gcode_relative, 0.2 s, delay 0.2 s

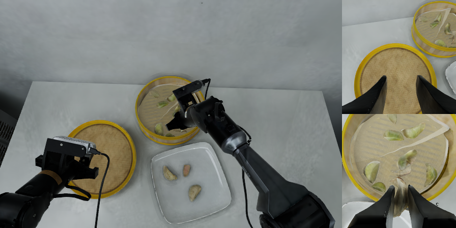R 443 -28 130, 35 21 -91, 48 -88 -2, 18. L 302 238 214, 68 -11 -73, -19 -98 -3, 39. Camera 149 0 777, 43 1 -90, 2 -100 -1

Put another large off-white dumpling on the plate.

T1 G91 G1 X-0.4 Y0.4 Z0.1 A0.2 B-0.1 C0.1 S14.2
T2 G91 G1 X0.0 Y0.0 Z0.0 A0.0 B0.0 C0.0 S38.9
